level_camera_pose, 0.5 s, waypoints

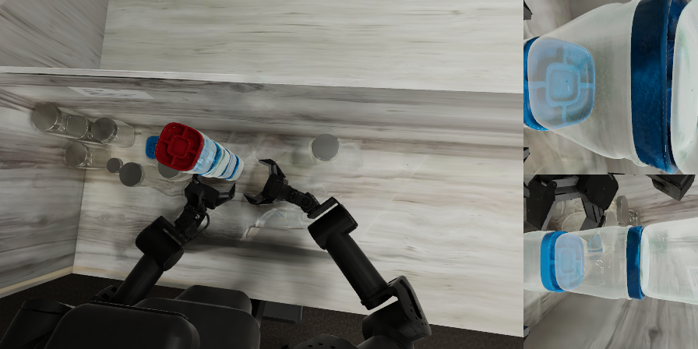R -135 811 54, -87 27 41, 42 0 91, 106. L -236 849 65, 36 51 78, 91 0 -42, 107. Camera 949, -12 99 7, 99 12 0
R466703263413527541542500591106 L441712266536551578591500458107

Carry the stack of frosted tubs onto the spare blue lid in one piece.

L444716273536551578591500458107
